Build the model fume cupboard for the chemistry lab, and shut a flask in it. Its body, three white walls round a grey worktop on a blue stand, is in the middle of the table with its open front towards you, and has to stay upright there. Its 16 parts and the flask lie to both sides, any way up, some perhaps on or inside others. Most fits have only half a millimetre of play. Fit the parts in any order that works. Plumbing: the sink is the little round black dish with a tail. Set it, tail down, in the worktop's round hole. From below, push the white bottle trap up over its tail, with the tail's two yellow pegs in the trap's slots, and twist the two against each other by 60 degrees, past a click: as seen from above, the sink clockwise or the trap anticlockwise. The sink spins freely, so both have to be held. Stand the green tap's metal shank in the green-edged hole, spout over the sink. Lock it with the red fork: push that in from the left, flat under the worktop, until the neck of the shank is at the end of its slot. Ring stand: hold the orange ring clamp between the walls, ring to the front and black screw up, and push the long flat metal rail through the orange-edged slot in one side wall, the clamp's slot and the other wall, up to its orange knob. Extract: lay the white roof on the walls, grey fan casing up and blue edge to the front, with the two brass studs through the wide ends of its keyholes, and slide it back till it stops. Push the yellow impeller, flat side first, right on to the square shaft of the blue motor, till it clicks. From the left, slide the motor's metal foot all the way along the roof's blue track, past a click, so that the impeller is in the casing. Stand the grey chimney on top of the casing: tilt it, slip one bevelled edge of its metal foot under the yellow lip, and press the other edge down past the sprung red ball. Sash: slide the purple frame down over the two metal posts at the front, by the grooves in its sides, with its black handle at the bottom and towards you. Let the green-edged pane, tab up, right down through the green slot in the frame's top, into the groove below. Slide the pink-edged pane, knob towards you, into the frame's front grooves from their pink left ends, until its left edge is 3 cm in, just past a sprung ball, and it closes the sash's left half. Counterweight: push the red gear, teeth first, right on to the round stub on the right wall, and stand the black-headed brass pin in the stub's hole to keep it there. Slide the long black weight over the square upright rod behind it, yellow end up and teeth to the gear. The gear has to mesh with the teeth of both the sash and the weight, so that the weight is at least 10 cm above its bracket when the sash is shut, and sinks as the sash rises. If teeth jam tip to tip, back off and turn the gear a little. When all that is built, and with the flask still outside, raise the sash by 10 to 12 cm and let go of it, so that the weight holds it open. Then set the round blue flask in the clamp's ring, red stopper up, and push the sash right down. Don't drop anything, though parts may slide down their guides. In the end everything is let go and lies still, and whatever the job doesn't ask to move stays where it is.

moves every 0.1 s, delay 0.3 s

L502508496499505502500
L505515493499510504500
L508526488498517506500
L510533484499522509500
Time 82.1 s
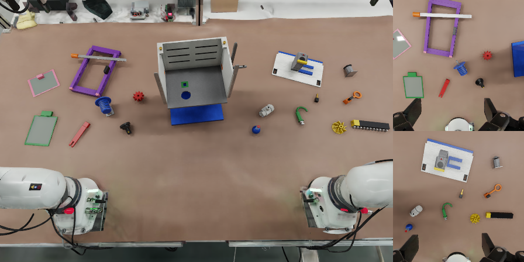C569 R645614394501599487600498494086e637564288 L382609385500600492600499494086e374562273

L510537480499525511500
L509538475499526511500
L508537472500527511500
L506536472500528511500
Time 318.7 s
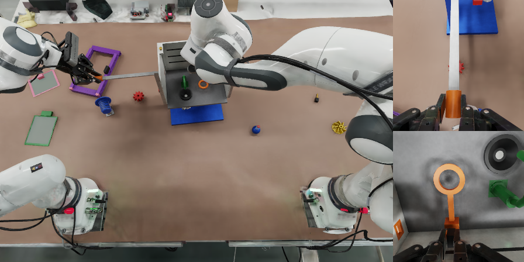C569 R505675391498596527400501491012e591581293 L396682379548587507512501401022e380562273

R501497498
R503498498
R503499498
R504499497
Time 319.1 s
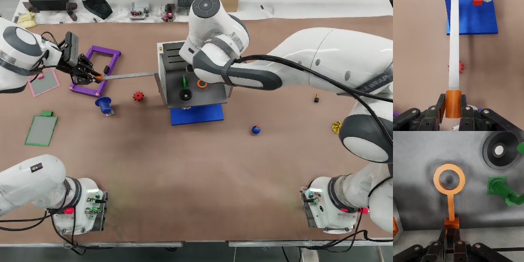C569 R503676393498596527400501490012e590583294 L396682379548587507512501401022e380562273

R503499497
R503499498
R502498498
R502498498
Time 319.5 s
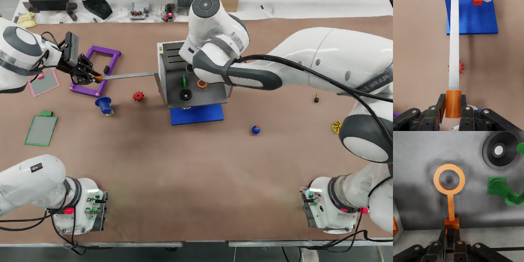C569 R503676393498596527400501491012e590583294 L396682379548587507512501401022e380562273

R502498498
R502498498 L508499501
R503499497500500499490 L516499502
R503499497 L524499502
R502500498 L529500503
R502501498 L532500504
R501501498 L532500505
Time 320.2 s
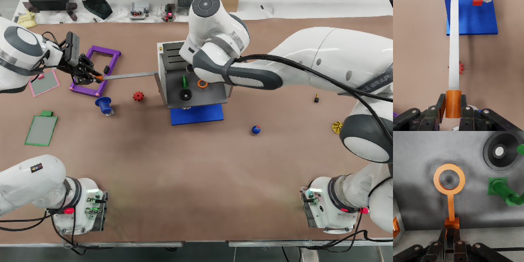C569 R504676392499596526400502491012e590583294 L399682379548588506511501401022e380562273

R501501498 L531500505
R501501499 L531500506
L531501506
L532501507
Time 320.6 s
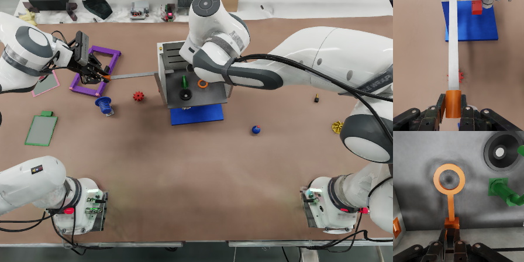C569 R504676392499597526400502491012e590583294 L407682380547588506511501401023e381562272

L533501508
L534501509
L534501509
L532502510499500497490
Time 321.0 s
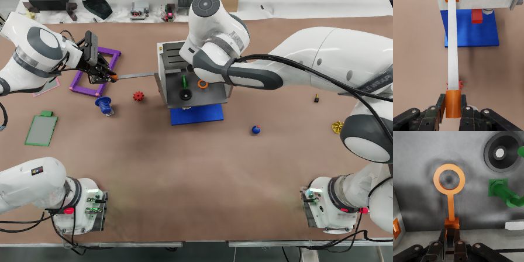C569 R504676392499597526400502491012e590583294 L413681380547588507511502401023e382562272

L529503510499500496490
L526503510499500496490
L524504510498500496490
L522504509498500497490
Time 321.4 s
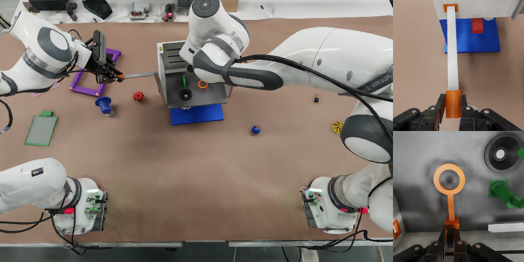C569 R504676392499597526400502491012e590583294 L420681380546589508512503401023e383562272

L521503509498500497490
L520503509499500497490
L520503509499500497490
L521503509499500497490
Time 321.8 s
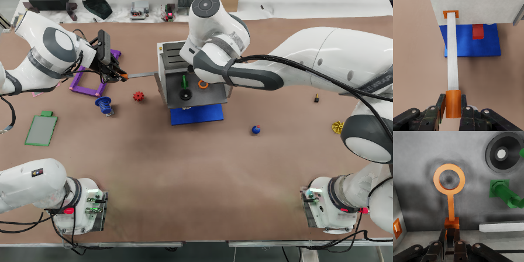C569 R504676392500596526401502490012e590582294 L424681381546588508512503401023e383562273

L519503508498500497490
L516503508498500497490
L514504507498500497490
L513504507498500497490
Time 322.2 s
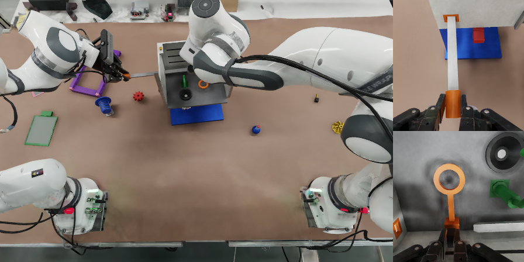C569 R504676392500596526401502490012e590582294 L426681381546588508512503401023e383563273

L512504507498500497490
L511503507499500497490
L507503506
L503501505
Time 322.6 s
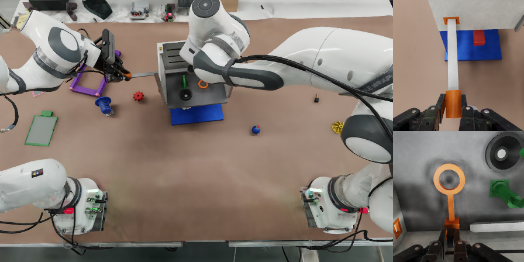C569 R504676392500596526400502490012e590582294 L428681381546588508512502401023e383563274

L499500503
L497499502
L496498501
L496498501
